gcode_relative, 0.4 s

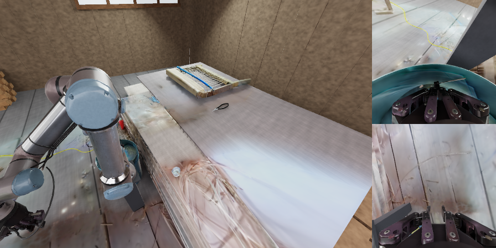R -360 -374 193, 3 0 -100, -97 25 -3, 32. L -46 109 -56, -17 49 -85, 88 46 9, 0. Camera 60 -872 919, 41 64 -65, 84 -54 0

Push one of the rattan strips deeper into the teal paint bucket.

T1 G91 G1 X0.0 Y0.0 Z0.0 A0.0 B0.0 C0.0 S31.9
T2 G91 G1 X12.4 Y5.3 Z-10.7 A0.0 B0.0 C-6.6 S0.1
